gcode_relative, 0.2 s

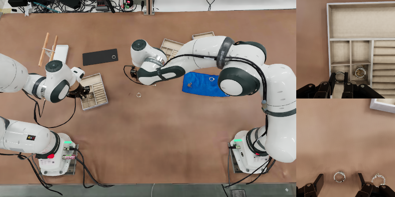R 403 54 12, -1 -1 -100, -17 -98 1, 68. L 282 414 41, 0 0 -100, 30 -96 0, 21. Camera -113 14 1035, 35 1 -93, -1 -100 -1

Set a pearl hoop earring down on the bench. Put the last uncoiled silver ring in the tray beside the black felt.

T1 G91 G1 X0.0 Y0.0 Z0.0 A0.0 B0.0 C0.0 S27.9
T2 G91 G1 X0.0 Y0.0 Z0.0 A0.0 B0.0 C0.0 S61.2
